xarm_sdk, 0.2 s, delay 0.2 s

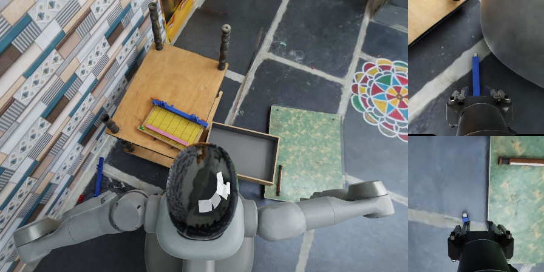R 129 -610 92, 0 -21 -98, 100 -6 1, 41. L 79 367 80, 13 -22 -97, -85 -52 0, 44. Camera -41 0 1533, 36 2 -93, 9 -100 2
right.set_servo_cartesian([128.9, -609.5, 91.9, 179.4, 12.0, 86.7])
right.set_gripper_position(365)
left.set_servo_cartesian([78.7, 366.7, 80.0, 179.8, -15.1, -58.7])
left.set_gripper_position(384)

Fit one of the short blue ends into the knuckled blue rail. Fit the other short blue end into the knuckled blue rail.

right.set_servo_cartesian([105.2, -648.4, 85.3, 179.7, 13.7, 88.7])
right.set_gripper_position(372)
left.set_servo_cartesian([78.8, 366.6, 80.1, 179.7, -15.1, -58.7])
left.set_gripper_position(389)
